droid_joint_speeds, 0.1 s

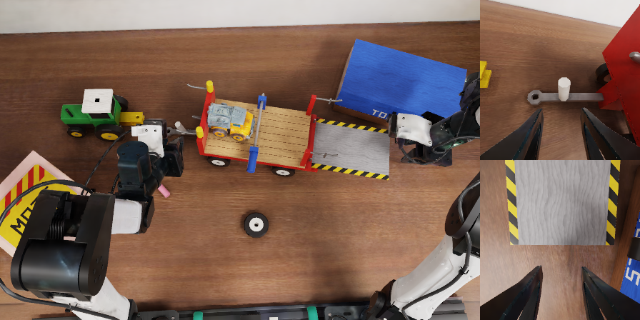R joints -25 113 87 -69 -19 -105, 340 -352 93, 7 34 -94, 98 -20 0, 41. L joints -8 104 28 47 11 -10, 401 166 57, 82 -29 -48, -19 -95 26, 39. Camera 23 28 898, 36 -2 -93, -4 -100 0

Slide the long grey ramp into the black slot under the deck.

[0.01, 0.03, -0.14, 0.18, 0.00, 0.01, 0.60, 0.01, 0.22, 0.25, -0.08, 0.06, 0.02, 0.60]
